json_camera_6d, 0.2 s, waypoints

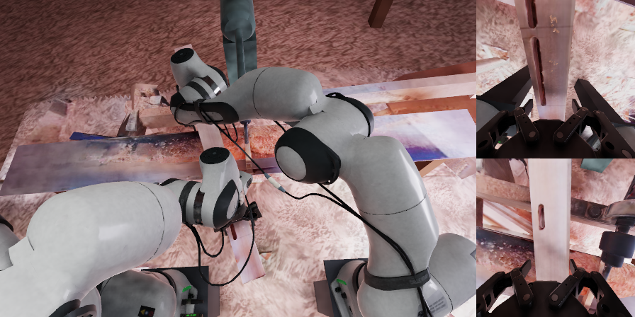R -126 -129 1028, 8 44 89, 95 -30 6, 89. L 7 228 838, 17 67 72, 95 -30 5, 90. Camera 910, -9 -45 -89
{"right": {"position": [-0.126, -0.129, 1.028], "rotation": [-0.292, -0.845, 0.447, 0.953, -0.298, 0.058], "gripper": 0.089}, "left": {"position": [0.007, 0.228, 0.838], "rotation": [-0.251, -0.677, 0.692, 0.953, -0.300, 0.052], "gripper": 0.090}}

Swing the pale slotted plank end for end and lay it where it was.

{"right": {"position": [-0.126, -0.129, 1.028], "rotation": [-0.291, -0.846, 0.447, 0.953, -0.297, 0.057], "gripper": 0.090}, "left": {"position": [0.003, 0.230, 0.838], "rotation": [-0.252, -0.682, 0.687, 0.953, -0.298, 0.054], "gripper": 0.090}}
